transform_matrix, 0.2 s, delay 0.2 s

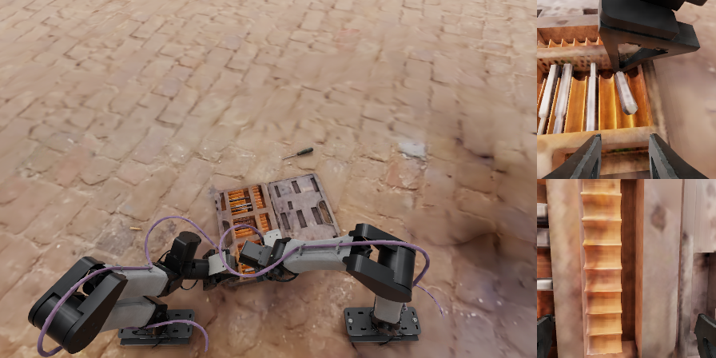R 167 -29 31, 34 -3 -94, 22 -97 12, 90. L 141 104 46, 11 -83 -55, -99 -14 1, 31. Camera -121 0 933, 56 0 -83, -1 -100 0
right matrix: 0.913 0.224 0.340 0.167 0.249 -0.968 -0.033 -0.029 0.322 0.115 -0.940 0.031; gripper: 0.090
left matrix: 0.084 -0.990 0.109 0.141 -0.545 -0.137 -0.827 0.104 0.835 0.010 -0.551 0.046; gripper: 0.031

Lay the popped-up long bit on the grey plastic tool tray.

right matrix: 0.918 0.226 0.325 0.164 0.258 -0.965 -0.058 -0.032 0.300 0.137 -0.944 0.022
left matrix: 0.083 -0.990 0.112 0.141 -0.546 -0.139 -0.826 0.100 0.834 0.008 -0.552 0.045; gripper: 0.030
